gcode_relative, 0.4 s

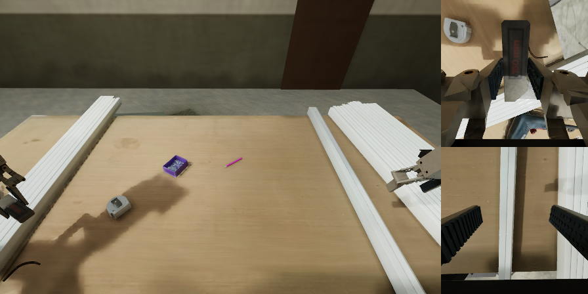R 512 -475 164, 27 -1 -96, -2 -100 0, 76. L 445 454 191, -4 -6 -100, -90 44 1, 29. Base. Camera 169 -2 586, 77 -1 -64, 0 -100 0

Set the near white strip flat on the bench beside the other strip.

T1 G91 G1 X74.7 Y9.4 Z-82.0 A-0.2 B-4.0 C-3.0 S75.6
T2 G91 G1 X0.0 Y0.0 Z0.0 A0.0 B0.0 C0.0 S0.0
M100 (base) 0.0 0.0 -0.1
